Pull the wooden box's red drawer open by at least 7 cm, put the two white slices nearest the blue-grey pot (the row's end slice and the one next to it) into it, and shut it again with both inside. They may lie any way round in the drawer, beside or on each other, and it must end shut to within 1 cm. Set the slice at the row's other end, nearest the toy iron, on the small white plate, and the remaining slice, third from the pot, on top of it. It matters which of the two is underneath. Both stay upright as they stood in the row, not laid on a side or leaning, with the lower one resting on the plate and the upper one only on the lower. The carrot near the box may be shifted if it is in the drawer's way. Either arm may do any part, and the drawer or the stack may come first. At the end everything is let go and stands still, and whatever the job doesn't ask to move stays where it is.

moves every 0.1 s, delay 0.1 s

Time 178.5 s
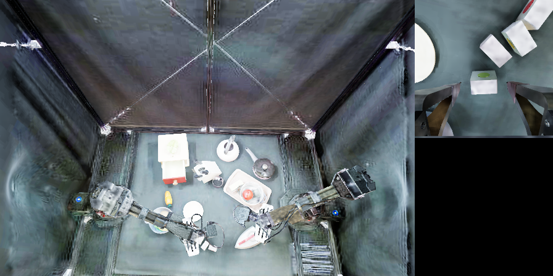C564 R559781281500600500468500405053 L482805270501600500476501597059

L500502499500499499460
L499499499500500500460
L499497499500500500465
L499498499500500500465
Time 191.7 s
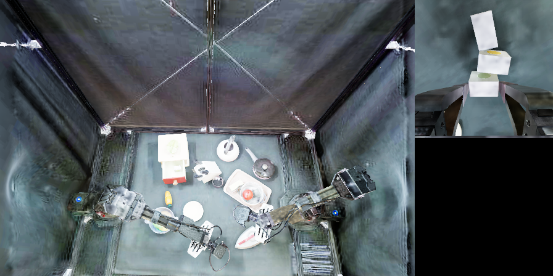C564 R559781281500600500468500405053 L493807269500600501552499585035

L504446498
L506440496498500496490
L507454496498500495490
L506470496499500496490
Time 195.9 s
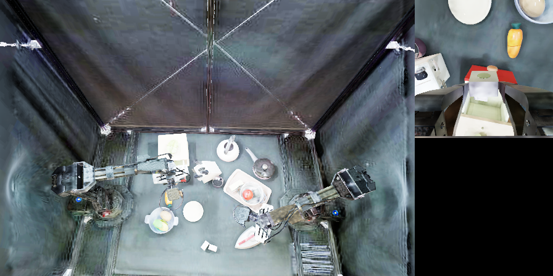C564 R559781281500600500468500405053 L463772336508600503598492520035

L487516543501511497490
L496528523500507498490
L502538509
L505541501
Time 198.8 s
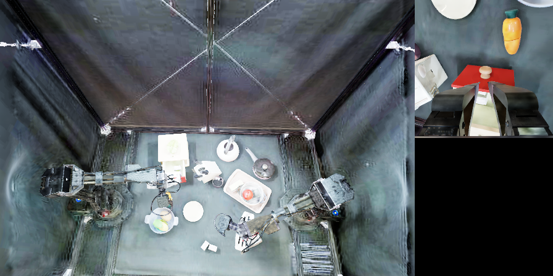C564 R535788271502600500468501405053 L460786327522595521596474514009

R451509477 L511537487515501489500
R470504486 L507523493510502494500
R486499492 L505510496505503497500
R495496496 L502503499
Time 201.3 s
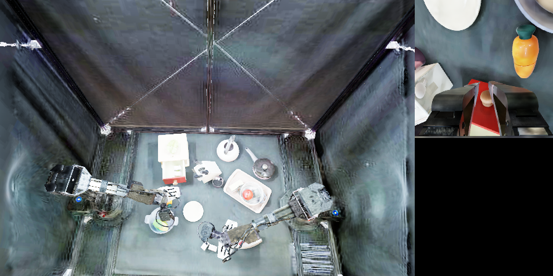C564 R523791266501600500468501405053 L463796324532589532593463509009

R499496498
R485500493 L501504508
R470503488 L501509517
R462509486 L499512524
R461513486 L497510529
R472519490 L495507532
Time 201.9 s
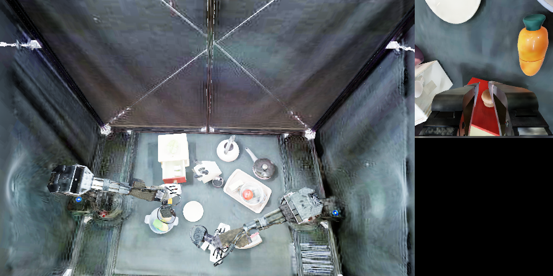C564 R512796262501600500468501405053 L464798330533589532592463509009

R483523494 L495503534
R492523496 L493502537
R495521497 L494501536
R497518499 L495501534
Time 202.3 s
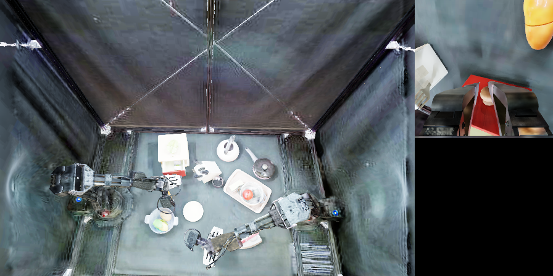C564 R509804260501600500468501405053 L462799340532589532593464507009

R500518501 L497500531
R501511501500500500460 L498498526
R501503501500500500460 L500497522
R501499501500500500462 L500497520
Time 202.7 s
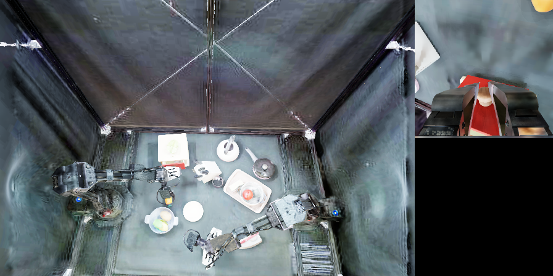C564 R508809260501600500468500405030 L460800349531589532593464508009

R502499501500500500481 L501497519
R501498502500500500481 L502496514
R501499501500500500481 L501497509
R501499501 L499487493
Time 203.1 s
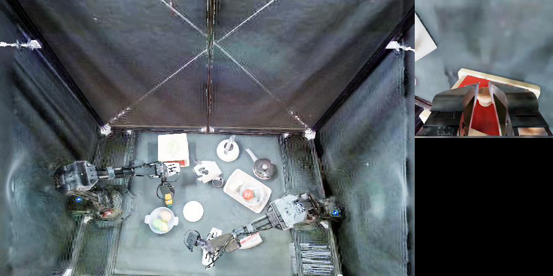C564 R508809260501600500468500405020 L460800354531589532593464509009

R501497501 L496476481
R502482502 L490468470500500501500
R501463501 L485464464
R499450501 L469466469498500506540
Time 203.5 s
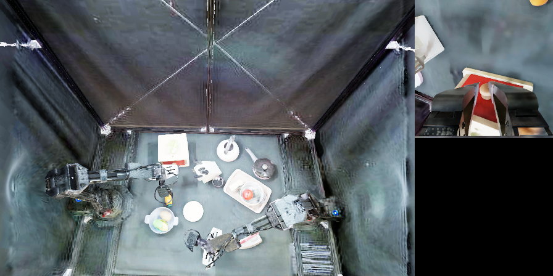C564 R509807260504600501468502405020 L457791346531589533593465509009

R496442499499500503490 L455470475497501511540
R496458499499500503490 L445473481497500514538
R496473499499500504490 L443475483497500515519
R497485499499500503490 L443476482497501515507
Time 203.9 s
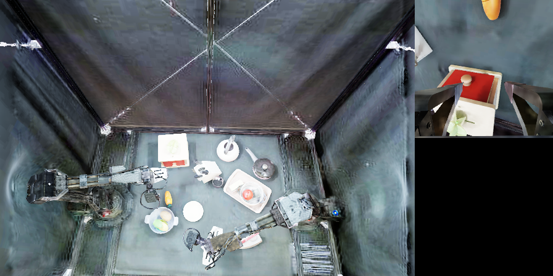C564 R509796260504600501468502405020 L441780339518593531597478510059

R496485499498500503490 L443476482496501515500
R498487499499500503490 L449478484496501513500
R497487499499500503490 L456479486497500512500
R497486499499500503490 L475486492498501507500
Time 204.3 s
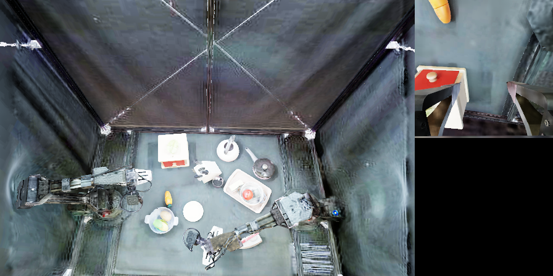C564 R509796260504600501468502405020 L423774334504596528599493511060

R497487498499500503490 L490493495499501504500
R497486498499500504490 L498497499
R497487500499500503490 L500497499
R497487500499500503490 L501498500
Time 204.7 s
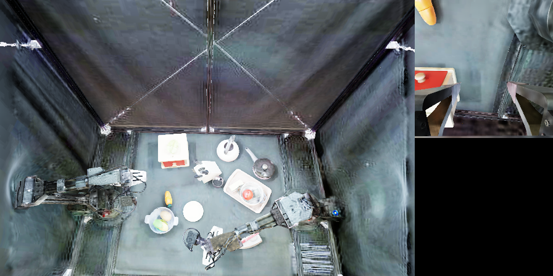C564 R509796260503600501468502405020 L419771333499596527599498511060

R498488499499500503490 L502497500
R497487499499500503490 L502497500
R498488499499500503490
R498488498498500503490 L501498500
R497487499498500503490 L501498500
R498487499499500503490 L502498500
R498488500499500503490
R497489500499500503490
R498488500
R498488500
R497488500
R497488499499500503490
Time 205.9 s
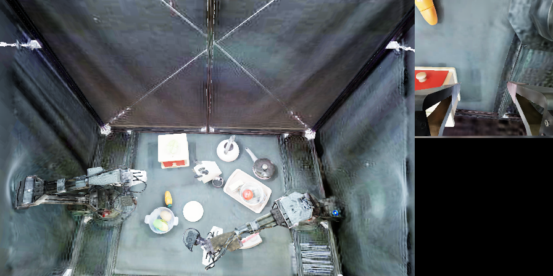C564 R509796260503600501468502405020 L419771333500596527599497511060

R498488500
R498488500
R498487499499500503490
R497488500499500503490
R497488500
R498487499499500503490
R498488499
R497488500499500503490
R489488515499498503490
R479487532499496503490
R469486549499495503490
R465490560499496502490
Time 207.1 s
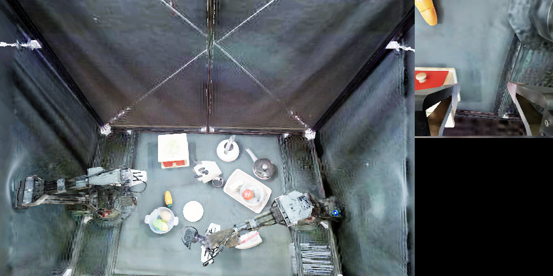C564 R504794267502600500473501404020 L419771332499596527599498511060

R465493562500496501490
R466493559500495501490
R466493557500494501490
R466493557500494502490
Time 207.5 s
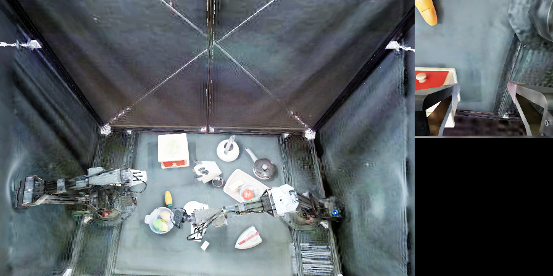C564 R494793285502600500479501402020 L419771332499596527599498511060

R474502546499496502490
R481510534
R489520518
R493524506
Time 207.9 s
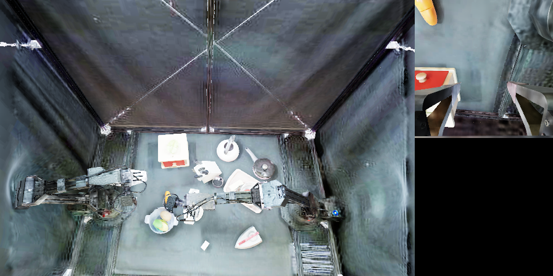C564 R485799301502600500484500401020 L419771333499596527599498511060

R497522502
R499521501
R500516502
R500512501
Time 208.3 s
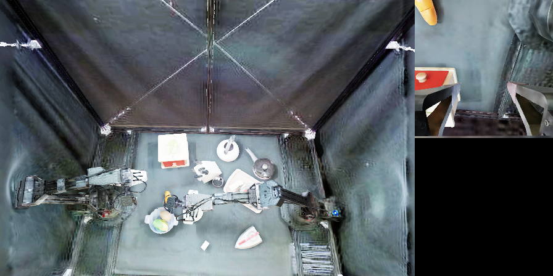C564 R484808301501600500484500401020 L419771333499596527599498511060

R501506501
hold
R501500502500499500527
R501500501500499500527
